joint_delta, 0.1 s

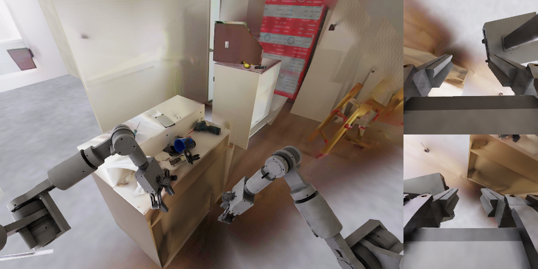R joints 130 -90 -100 -88 27 103 -37, 521 -85 200, 17 34 -93, 96 -25 9, 42. L joints 39 84 -53 -79 -54 94 40, 558 131 216, -6 -33 -94, -98 20 0, 65. Torso joints 117. Base. Camera 103 1 899, 80 0 -60, 0 -100 0

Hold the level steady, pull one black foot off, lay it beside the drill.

R500500500500500500500499 L500500500500500500500501 B508494505
